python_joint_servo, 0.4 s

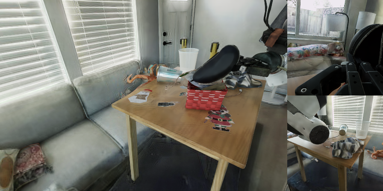R joints 6 -33 -43 -166 67 95 34, 335 84 164, 31 95 7, 94 -31 16, 6. Camera 151 593 330, 71 -52 -48, -62 -78 -7
arm.servo_j([0.108, -0.579, -0.758, -2.899, 1.168, 1.659, 0.601])
arm.gripper.move(0.006)

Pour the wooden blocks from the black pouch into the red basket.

arm.servo_j([0.105, -0.580, -0.756, -2.903, 1.167, 1.669, 0.608])
arm.gripper.move(0.000)
